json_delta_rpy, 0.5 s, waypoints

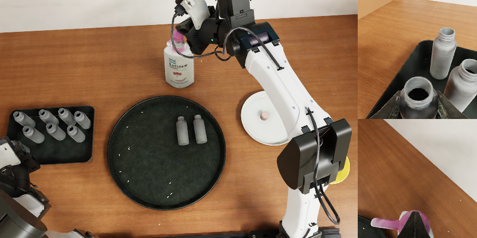R 517 2 277, 52 68 -51, 79 -61 -1, 0. L 294 491 81, 86 38 -35, 40 -92 -1, 30. Camera 24 20 891, 37 0 -93, -5 -100 -2

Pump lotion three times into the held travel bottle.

{"right": {"position": {"x": -0.1, "y": 0.0, "z": 0.1}}, "left": {"position": {"x": -1.8, "y": -0.7, "z": -8.6}, "rotation": {"roll": -1.3, "pitch": 0.5, "yaw": 1.1}, "grip": 0.00}}
